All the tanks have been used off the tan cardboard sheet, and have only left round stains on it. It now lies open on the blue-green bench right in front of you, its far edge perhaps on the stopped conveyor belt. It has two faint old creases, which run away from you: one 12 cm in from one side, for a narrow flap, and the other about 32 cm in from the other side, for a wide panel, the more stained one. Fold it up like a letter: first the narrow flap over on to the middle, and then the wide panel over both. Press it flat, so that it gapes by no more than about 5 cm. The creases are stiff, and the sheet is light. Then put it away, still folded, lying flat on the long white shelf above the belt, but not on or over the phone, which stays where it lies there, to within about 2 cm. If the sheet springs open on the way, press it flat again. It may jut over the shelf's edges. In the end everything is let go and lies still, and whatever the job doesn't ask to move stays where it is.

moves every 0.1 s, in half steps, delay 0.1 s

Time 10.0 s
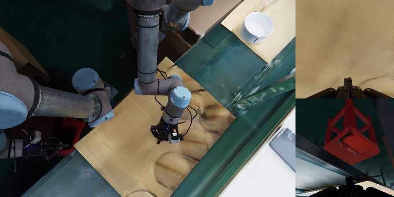C574 R399726251582556507491500600000 L506723257470578446590506457000

R538528461504494473500 L382546563481564499500
R539528463504494473500 L409544551487550500500
R528520471503496480500 L442534536491534500500
R519514481502498487500 L465524523496520500500
R510508490501498493500 L482516512497510499500
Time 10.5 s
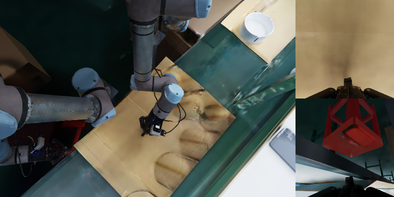C574 R404730246588546510489500599000 L492729264456574450575501434000

R506504494 L490510507
R504502498 L496508505
L499506503
L501506502
hold
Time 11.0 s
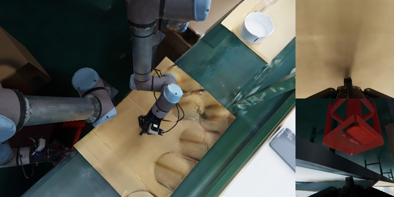C574 R405730245589544511488500599000 L490730265454574451573500432000

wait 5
L500500500
L500504500
L500506500
L500510500
L500508500
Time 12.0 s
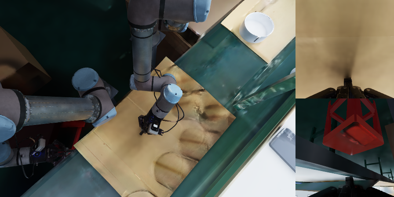C574 R405730245589544511488500599000 L490731265454574451573500432000

L500508500
L500508500
L500508500
L500508500
L499508503
